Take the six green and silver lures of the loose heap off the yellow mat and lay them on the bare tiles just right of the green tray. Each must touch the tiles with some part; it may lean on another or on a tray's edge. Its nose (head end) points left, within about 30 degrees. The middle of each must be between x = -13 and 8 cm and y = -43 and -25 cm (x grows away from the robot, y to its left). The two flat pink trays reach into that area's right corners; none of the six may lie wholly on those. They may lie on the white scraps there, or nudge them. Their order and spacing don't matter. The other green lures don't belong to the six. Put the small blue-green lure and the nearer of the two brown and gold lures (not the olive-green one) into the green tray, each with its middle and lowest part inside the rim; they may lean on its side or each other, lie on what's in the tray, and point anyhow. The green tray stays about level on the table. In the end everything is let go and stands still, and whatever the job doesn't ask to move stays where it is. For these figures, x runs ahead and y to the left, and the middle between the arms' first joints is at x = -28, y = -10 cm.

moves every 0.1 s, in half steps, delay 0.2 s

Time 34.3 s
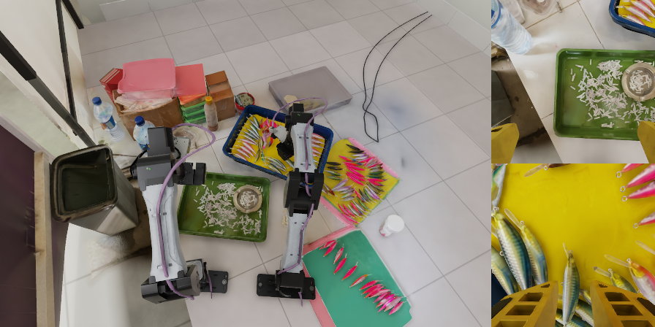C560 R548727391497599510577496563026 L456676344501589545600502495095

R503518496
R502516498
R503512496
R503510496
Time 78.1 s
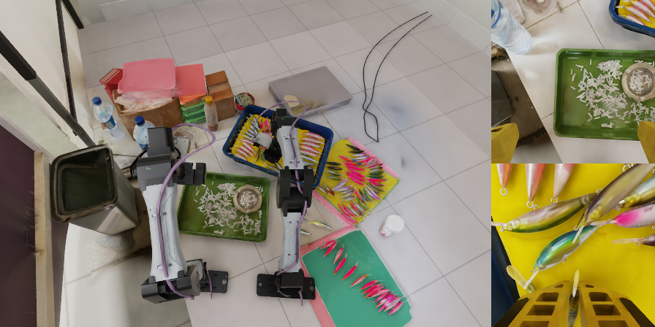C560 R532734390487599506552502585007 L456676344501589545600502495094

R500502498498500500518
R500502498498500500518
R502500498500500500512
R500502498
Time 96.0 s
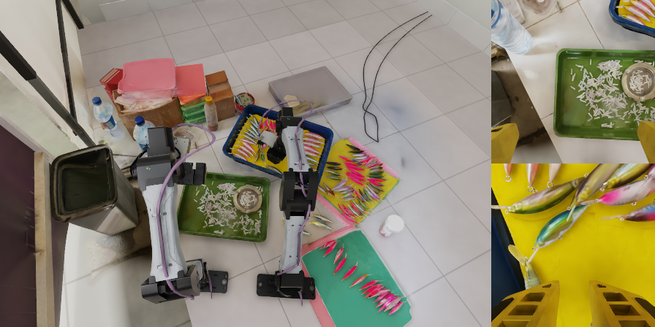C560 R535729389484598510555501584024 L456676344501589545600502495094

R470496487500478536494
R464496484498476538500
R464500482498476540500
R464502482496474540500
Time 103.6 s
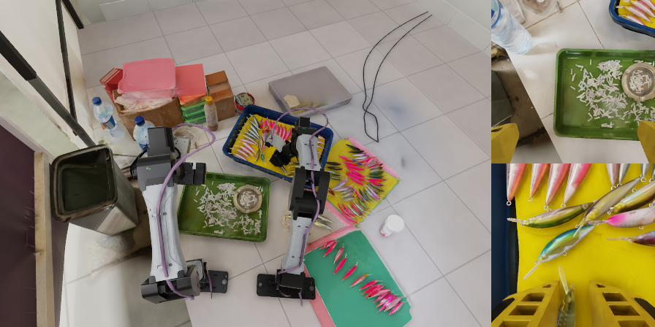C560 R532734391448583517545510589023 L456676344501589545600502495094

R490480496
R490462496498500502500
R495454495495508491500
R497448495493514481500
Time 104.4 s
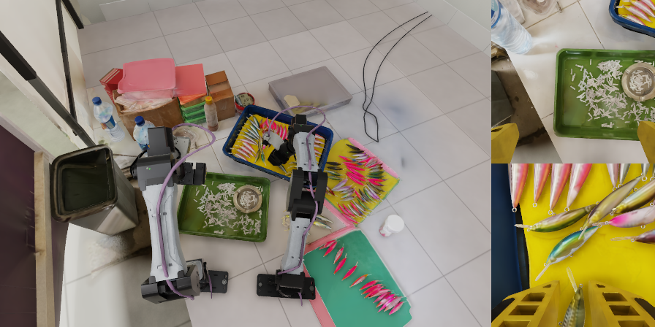C560 R531731389455588515551512585023 L456676344501589545600502495094

R522458491486524459500
R520464487482524459500
R518484487483520465500
R516512486482518473500
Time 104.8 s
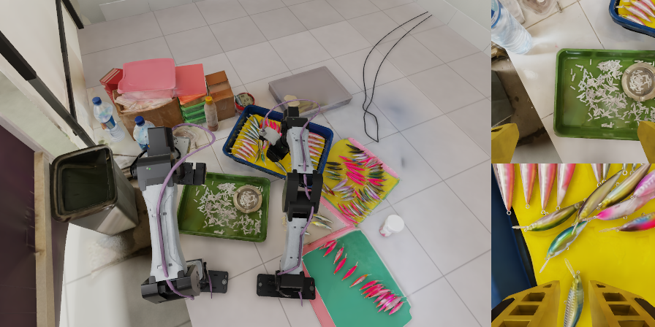C560 R532725390473595514561505579023 L456676344501589545600502495094

R516536486479514478500
R513536492483510483500
R509522497490504488500
R504508499495502493500
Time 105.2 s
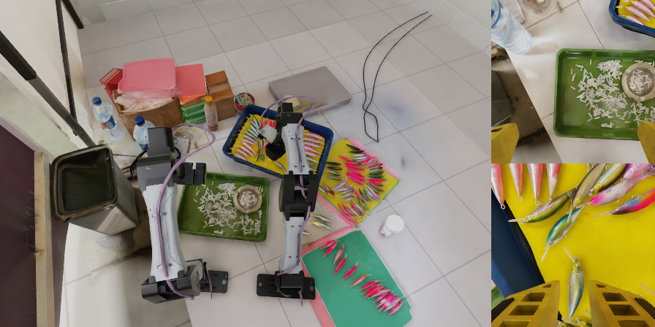C560 R534723388486599510568502573023 L456676344501589545600502495094

hold
hold
R502502502
R499504504
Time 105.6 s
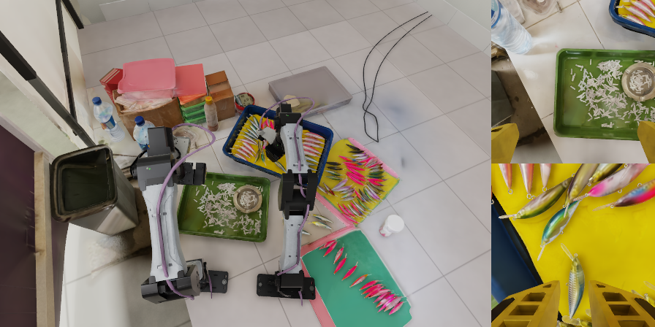C560 R535725388489599508569502572023 L456676344501589545600502495094

R498508502
R498508500
R500506498
hold
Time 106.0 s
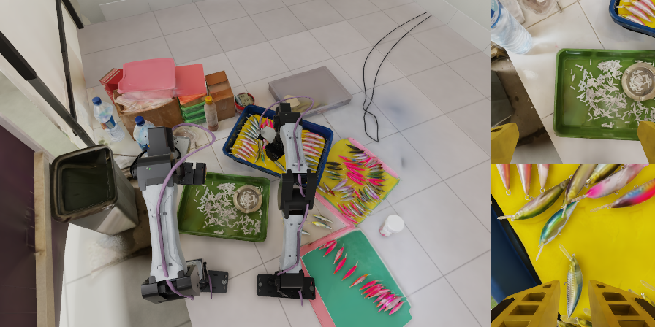C560 R535725388490599507569501572023 L456676344501589545600502495094

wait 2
R502508500
R504516501
R504524501
R504526501
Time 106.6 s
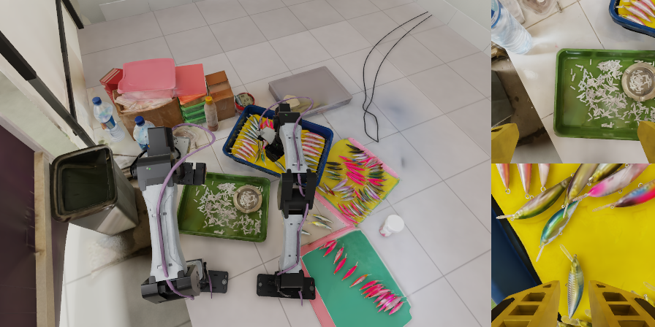C560 R535726388490599506569502572023 L456676344501589545600502495094

R503522505
R505520507
R505512507
R505510507506498499500
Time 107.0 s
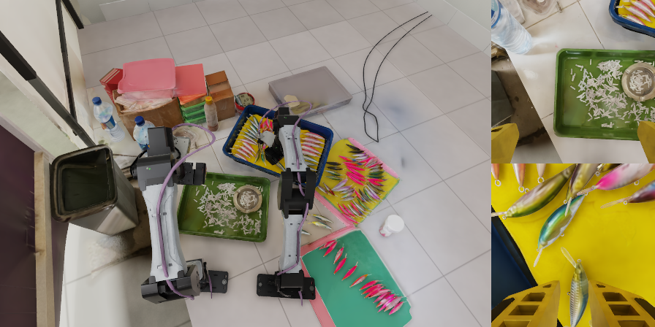C560 R535730387490599504569504572023 L456676344501589545600502495094

R505510507
R505504505
R503502507
R503504505
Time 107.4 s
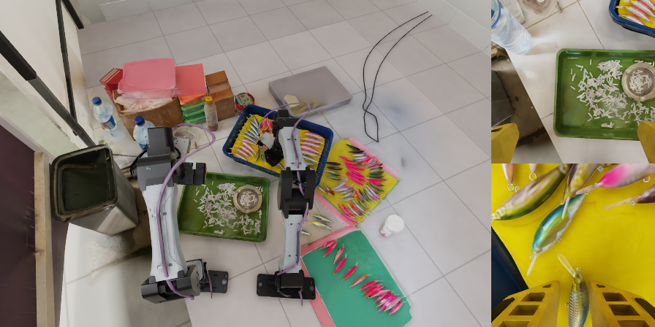C560 R535733387490599504569504572023 L456676344501589545600502495094

R503502505
R504498503
R504496503
R504498503
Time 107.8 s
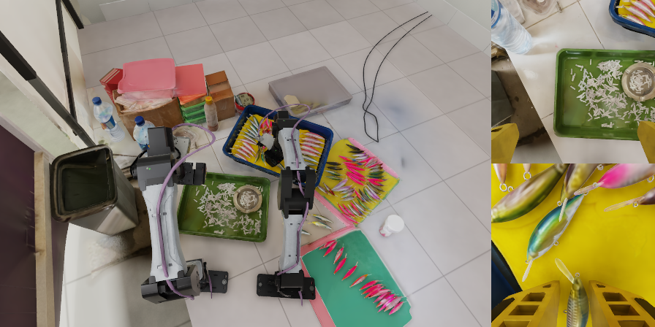C560 R535735387491599504569503572023 L456676344501589545600502495094

R504496503504500501495
R504496503504500501495
R502496502504500501492
R502496500504500503492
R500496500504500503493
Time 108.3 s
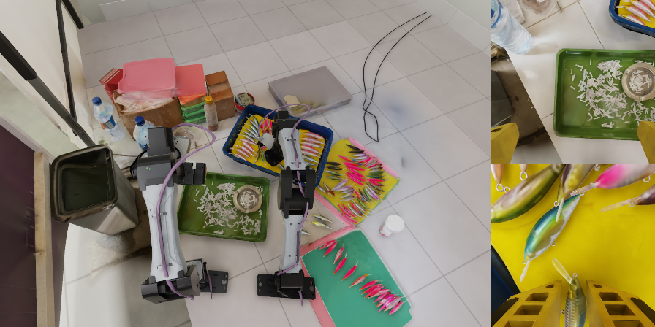C560 R535735388491599505569502572018 L456676344501589545600502495094

R500498498502500502494
R498498498500498502495
R498498498500498502495
R496498497500498502506
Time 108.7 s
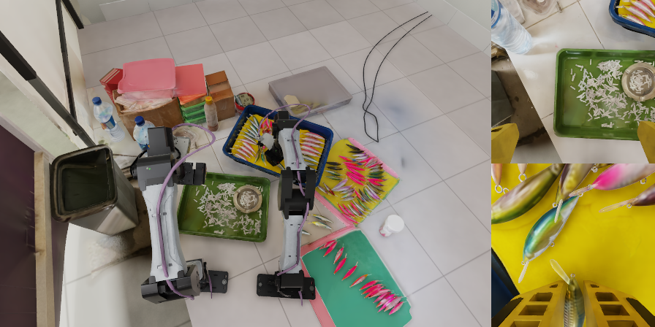C560 R535735388491599507569501572014 L456676344501589545600502495094

R496498497
R496498497
hold
hold
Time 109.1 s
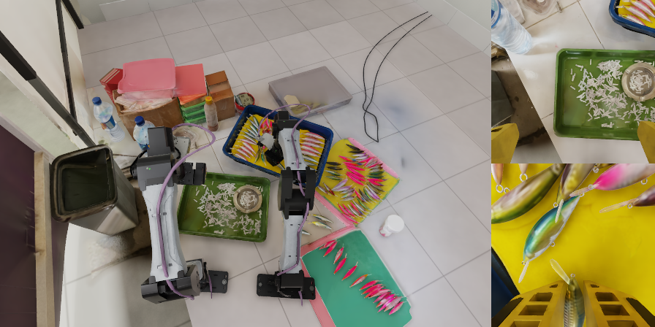C560 R535735388491599507569501572014 L456676344501589545600502495094

R500480500
R502462502
R502426502
R503398507505500497500
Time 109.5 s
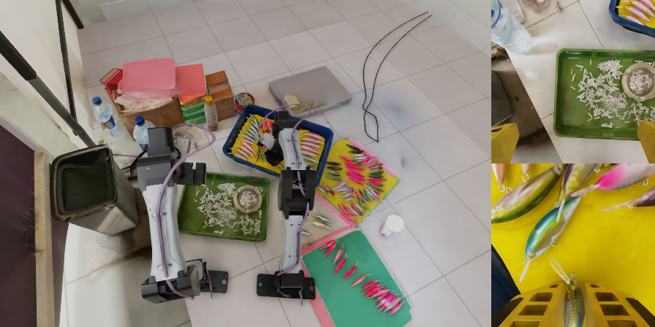C560 R535734388490599506569502573014 L456676344501589545600502495094

R508412475503492494500
R513448435495484495500
R517474410487480494500
R518462412497476495500
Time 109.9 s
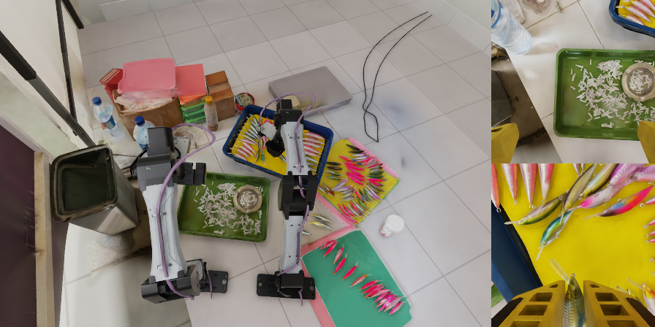C560 R534720388489599511567499574014 L456676344501589545600502495094

R519450422507472497500
R519452422509470497500
R518464428511470498500
R518480428509470497500
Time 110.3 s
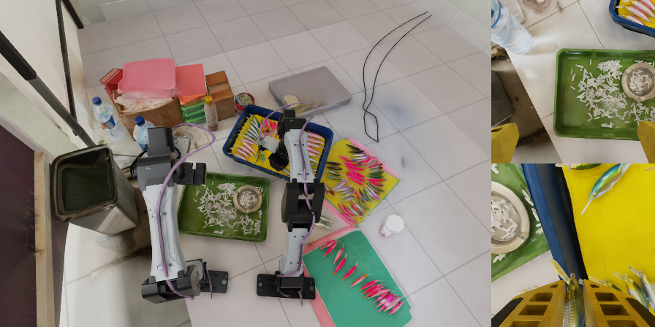C560 R536717371488599502558505581014 L456676344501589545600502495094

R518490428509470497500
R518492428509470497500
R518490430509470497500
R516490430509470497500
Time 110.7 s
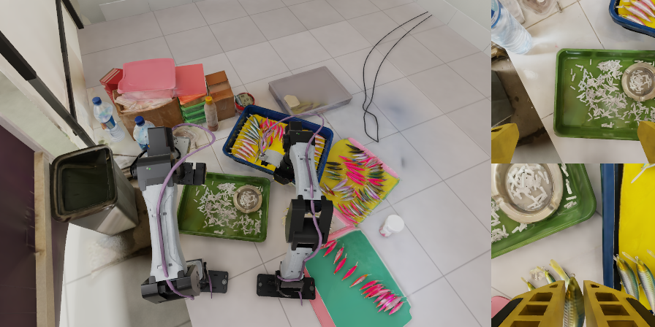C560 R538715356487599500546506589014 L456676344501589545600502495094

R516494428509472497500
R516498426509470497500
R517498424507470497500
R518504426507470497500
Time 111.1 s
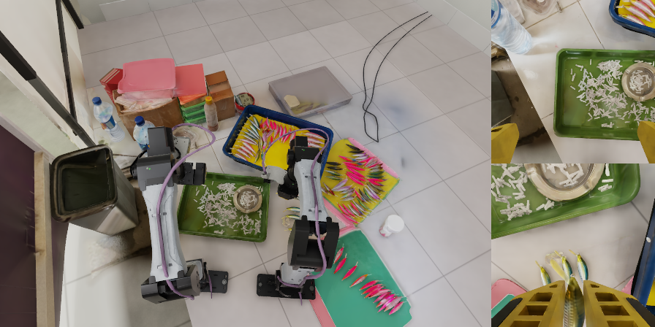C560 R539716342486599500533505594014 L456676344501589545600502495094

R516512426505470497500
R517518424503470496500
R517532434505470497500
R515546444505470497500
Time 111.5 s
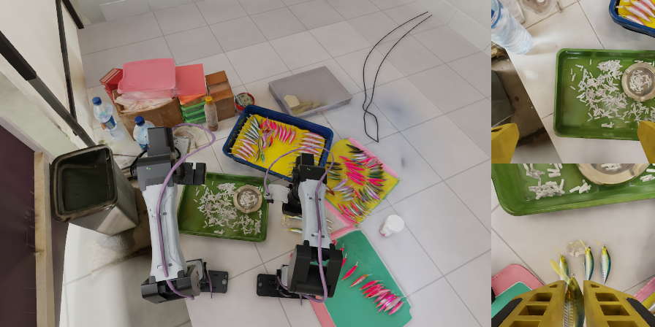C560 R541718328486599499520504598014 L456676344501589545600502495094

R516554452505470497500
R514564474505474497500
R513572494507478495500
R513574508507482495500
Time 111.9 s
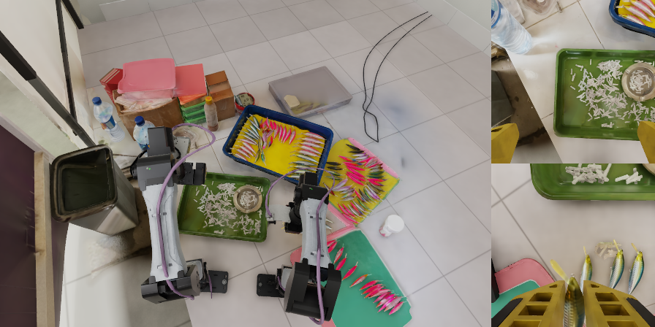C560 R542726316485599496507505600014 L456676344501589545600502495094

R512550516509488495500
R513544520507492495500
R513540520507496495500
R512544514503496494500
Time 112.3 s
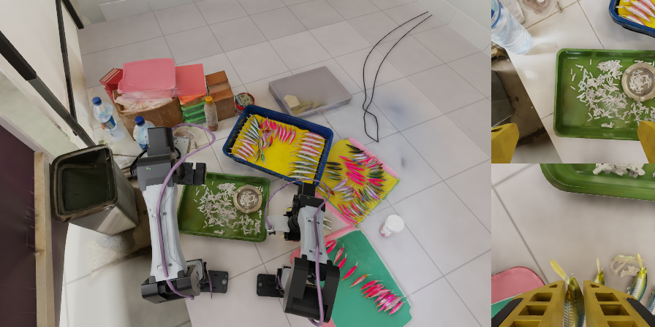C560 R542737313485599496499504600014 L456676344501589545600502495094

R510534512
R510526514
R510522512
R511522508
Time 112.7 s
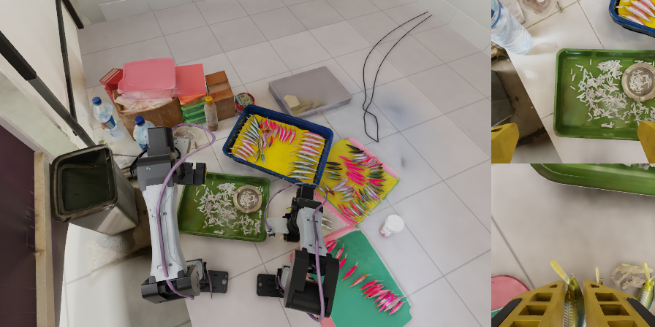C560 R543743314485599497497503600014 L456676344501589545600502495094

R509522506
R509516506
R509516506
R509516506
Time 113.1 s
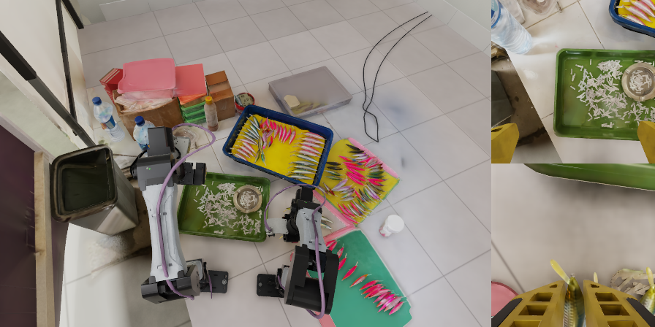C560 R543746315485599498497501600014 L456676344501589545600502495094

R508518503
R508514503497500495514
R508508503499500496513
R510504504499502496508
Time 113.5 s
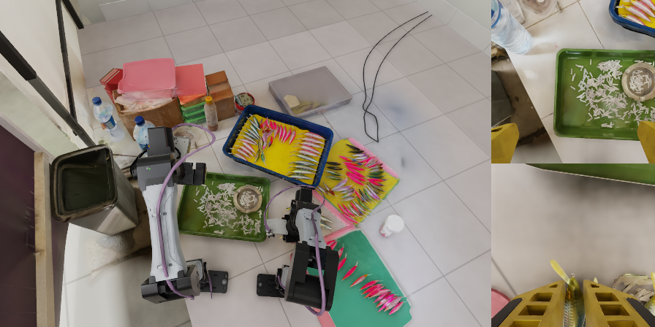C560 R543749315485599498497501600016 L456676344501589545600502495094

R508502501
R508502501
R508502499
R508502499
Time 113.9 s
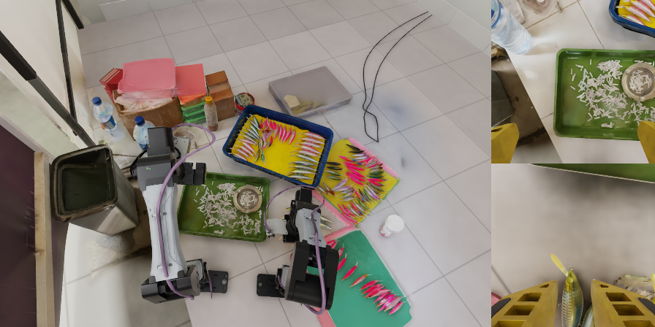C560 R543749315485599499497501600027 L456676344501589545600502495094

R508500501
R508500501
R506498503
R504496503
R503496505
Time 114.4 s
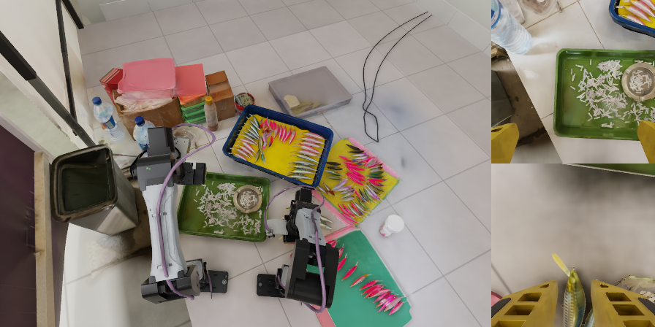C560 R543750315486599498497502600027 L456676344501589545600502495094

R501496504
R500496502
R500498500
hold
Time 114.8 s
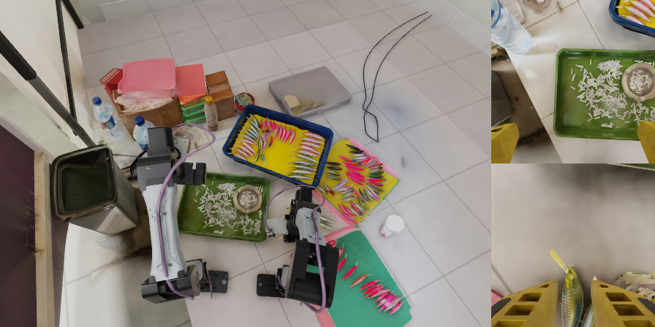C560 R544749315487599498497502600027 L456676344501589545600502495094

hold
R498464500
R498430500498504502500
R494396513500520500500
R487382518498534502500
R480398525493546503500
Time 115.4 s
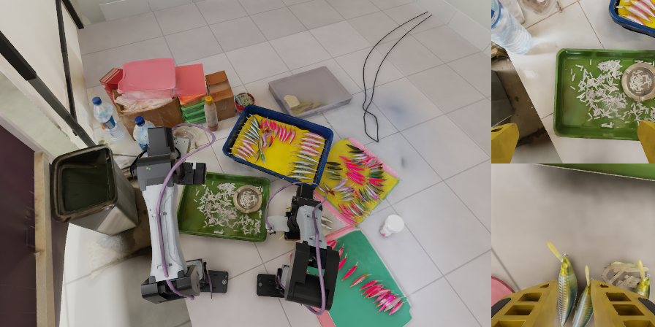C560 R544743318488599500498500600027 L456676344501589545600502495094

R473418530489550504500
R469444540487554504500
R470460550487558504500
R478480533489544502500
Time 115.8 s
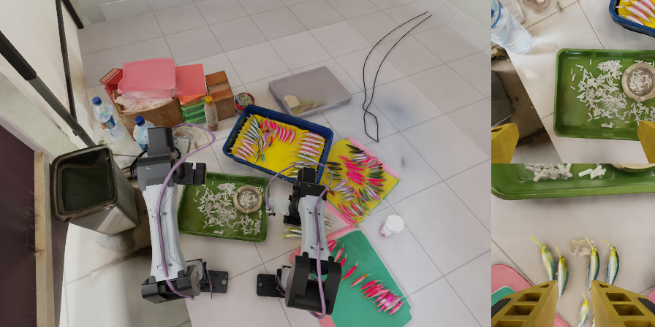C560 R543725326488599505518497598027 L456676344501589545600502495094

R481484541494546501500
R479484551496548501500
R482488546498536502500
R480490558500540502500
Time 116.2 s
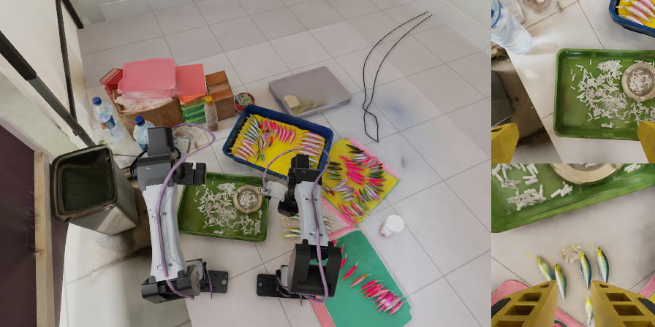C560 R540721334489599504540501592027 L456676344501589545600502495094

R479490564498544500500
R480492558500536500500
R479496564500538500500
R479498567500544500500
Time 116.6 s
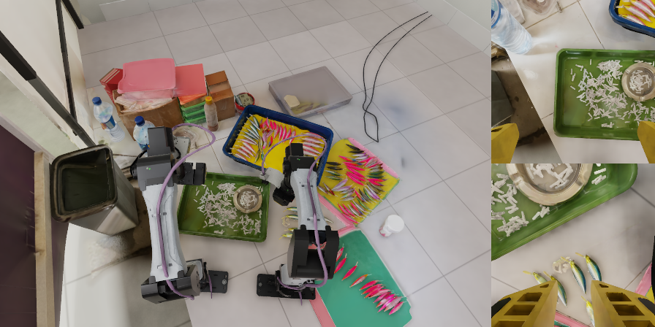C560 R537718343489599505556502583027 L456676344501589545600502495094

R482498562502536500500
R479502567502538500500
R478502571500542498500
R479500565502534498500
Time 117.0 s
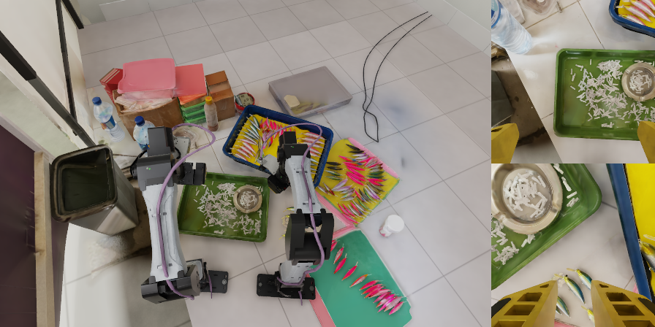C560 R535718353491599506570502571027 L456676344501589545600502495094

R477504569502538498500
R479504569500542500500
R481502564502536500500
R477506567502538500500
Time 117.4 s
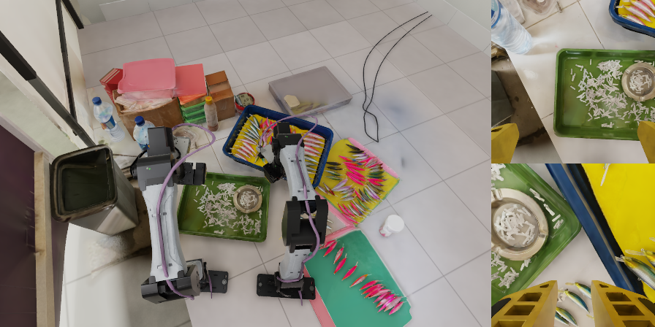C560 R532718363493599507582502557027 L456676344501589545600502495094

R477508569500542500500
R478506561500534500500
R478510561500536500500
R480510549496534499500
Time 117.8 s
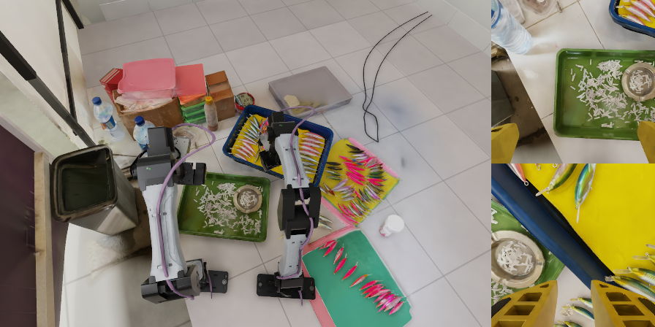C560 R530717374494599510591501541027 L456676344501589545600502495094

R479508551498532498500
R481510540498526498500
R486520522496520497500
R490526515496514499500
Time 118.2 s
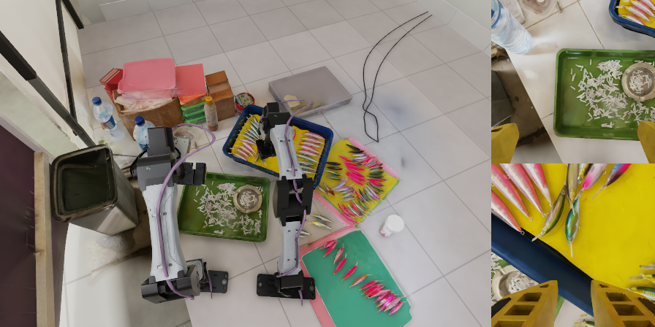C560 R527717384495599511596502526027 L456676344501589545600502495094

R491530517498510500500
R491528519500508498500
R490526523502506498500
R490522525502506498500
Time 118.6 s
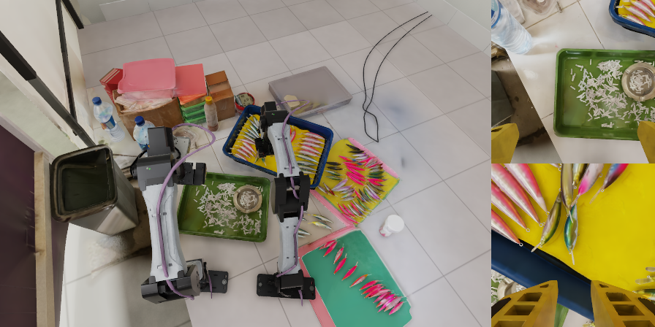C560 R527720385496600508598502519027 L456676344501589545600502495094

R488522526504506499500
R488522524504504499500
R489520516
R489516516
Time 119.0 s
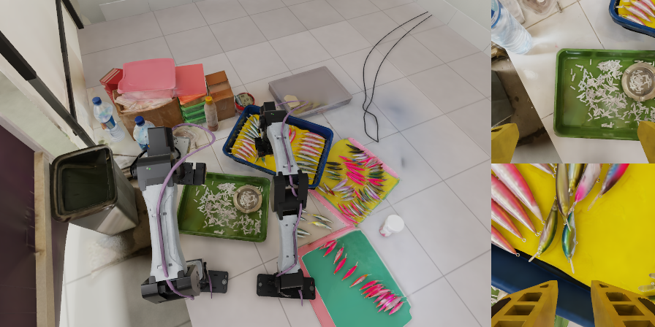C560 R526722387497600508599502515027 L456676344501589545600502495094

R491514517
R489514516
R489514516
R492512513
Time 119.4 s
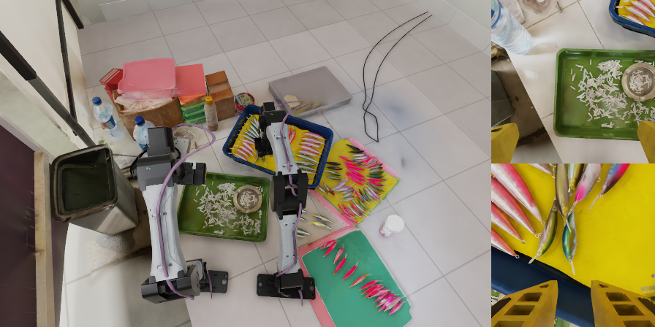C560 R526723387497600508599502515027 L456676344501589545600502495094

R494508509
R499504504
hold
hold
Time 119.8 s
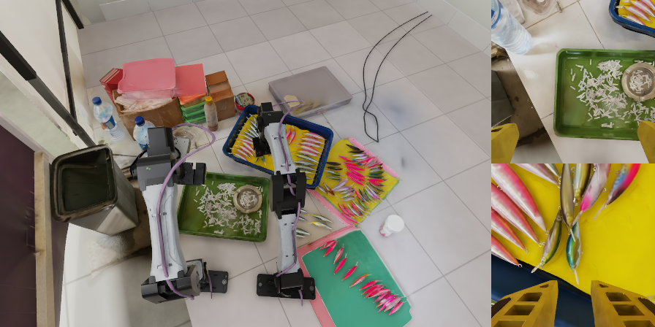C560 R525724389497599510599501515027 L456676344501589545600502495094

R501502496
R501502496
R501502496
R501502496
R501502496
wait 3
R502512500
R502522502
R501530504
R502532511
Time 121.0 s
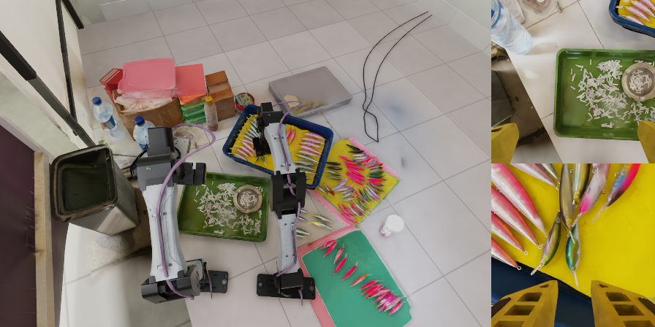C560 R525725389498600509599501515027 L456676344501589545600502495094

R502520514
R501518516
R501516516506500501500
R502512512
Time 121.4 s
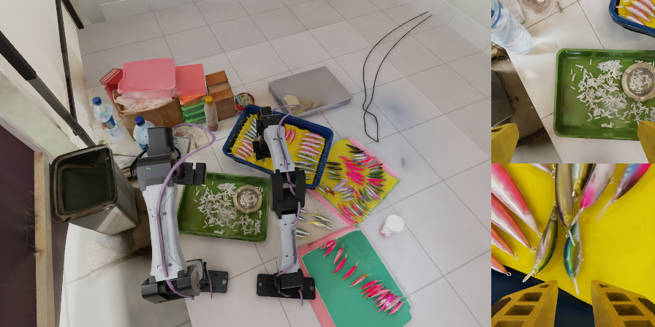C560 R525730388498600507599501515027 L456676344501589545600502495094

R502512512
R500514510
R502516511
R502514511
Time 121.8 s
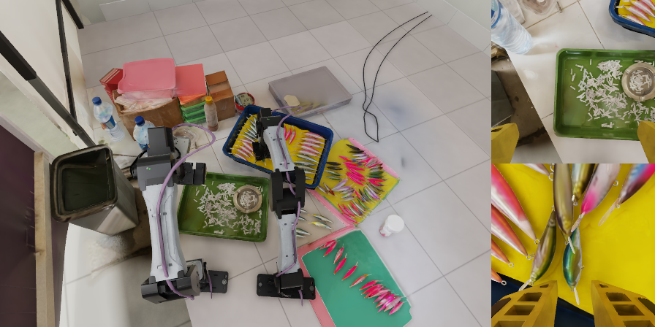C560 R525732388498600507599501515027 L456676344501589545600502495094

R502504512508500501500
R502500512506500501500
R502498512506500501500
R502498512506500501500
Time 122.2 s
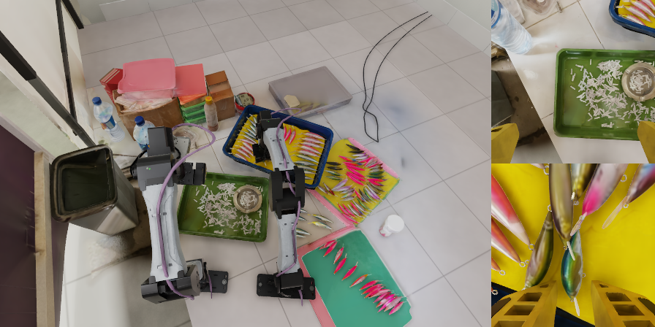C560 R525735388498600507599501515027 L456676344501589545600502495094

R502498512506500501495
R502498512506500501495
R502498511506500501492
R501500506504500501492
R499500504502500500492
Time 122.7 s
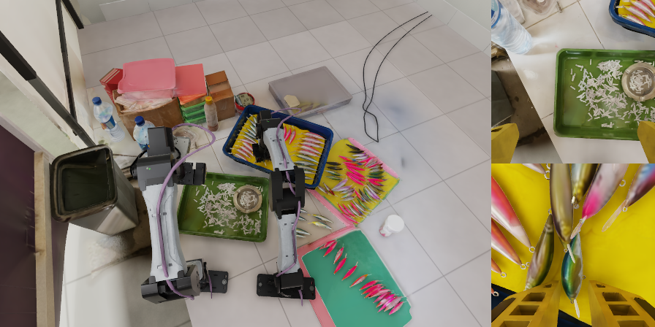C560 R525735389498600508599501515021 L456676344501589545600502495094

R500500500502500500493
R500500498500500500494
R500500498500500500495
R500500498498500500495
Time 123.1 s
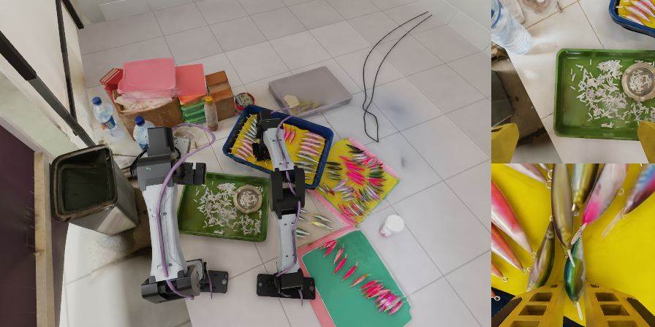C560 R525735390497599510599501515014 L456676344501589545600502495094

R500500498498500500506
hold
hold
hold
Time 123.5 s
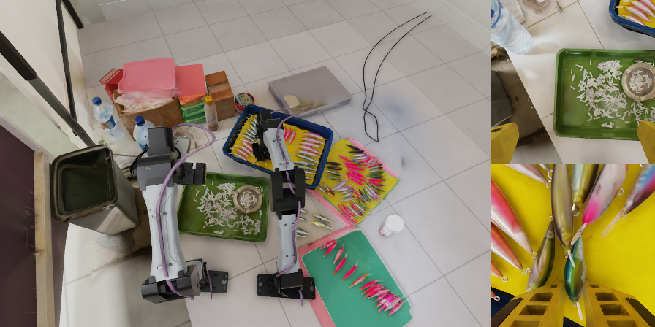C560 R525735390497599510599501515014 L456676344501589545600502495094

R500480498
R500462498
R500426498502500500500
R499398496
R494406465
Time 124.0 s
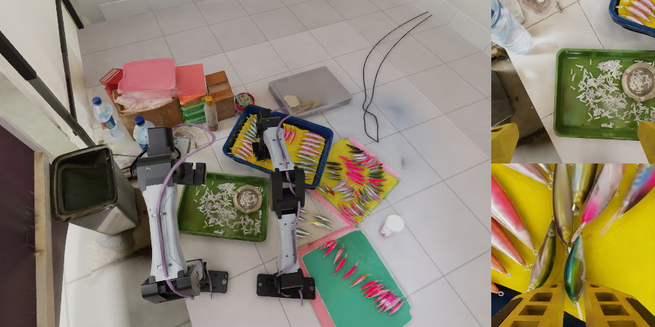C560 R525732390497599510599501515014 L456676344501589545600502495094

R487428433
R483450404488500498500
R474444400
R468434410506500501500
